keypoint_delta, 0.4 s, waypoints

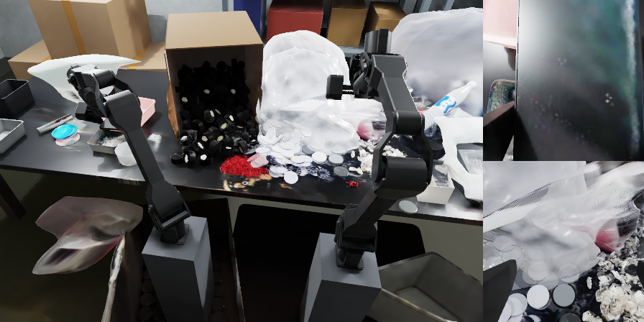R 327 443 798, 13 66 74, 99 -2 -15, 86. L -453 626 929, 4 90 43, 99 1 -10, 78. Camera 714, 0 65 76, 100 0 0

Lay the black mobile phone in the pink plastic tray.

R500500500 L488518580461493516543487520
